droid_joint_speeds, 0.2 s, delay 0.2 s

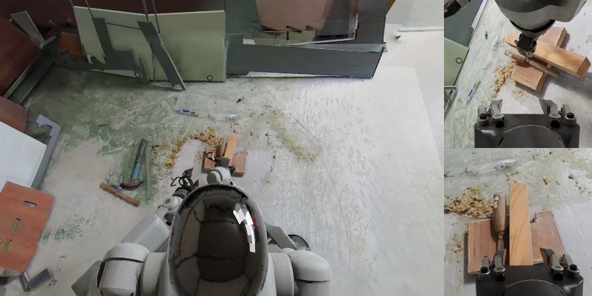R joints -41 91 -11 67 56 -27 57, 539 -17 108, 55 -11 -83, -19 -98 0, 57. L joints 69 -60 2 -106 34 38 16, 445 129 194, 72 -15 -68, -67 -39 -63, 63. Camera -11 1 1506, 42 1 -91, 5 -100 2

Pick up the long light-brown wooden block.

[0.28, 0.00, -0.34, -0.63, 0.26, 0.40, -0.28, 0.41, 0.00, 0.00, 0.00, 0.00, 0.00, 0.00, 0.00, 0.36]
